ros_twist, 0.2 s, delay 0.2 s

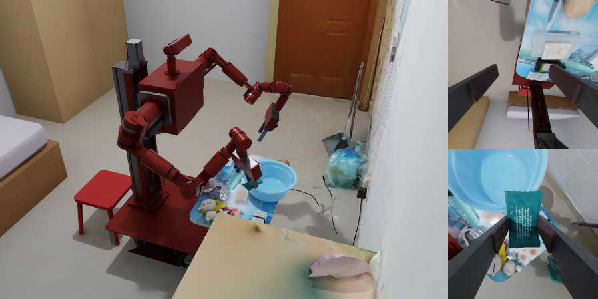R 435 -148 168, 20 24 -95, 78 -62 1, 41. L 349 288 140, -41 -9 -91, 24 -97 -1, 80. Camera 784 -1473 1279, -28 78 -56, 94 34 0

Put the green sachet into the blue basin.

right_twist: {linear: {x: 0.030, y: 0.107, z: 0.079}, angular: {x: 0.12, y: -0.09, z: -0.60}}
right_gripper: {position: 0.026}
left_twist: {linear: {x: 0.000, y: 0.000, z: 0.000}, angular: {x: 0.00, y: 0.00, z: 0.00}}
left_gripper: {position: 0.078}
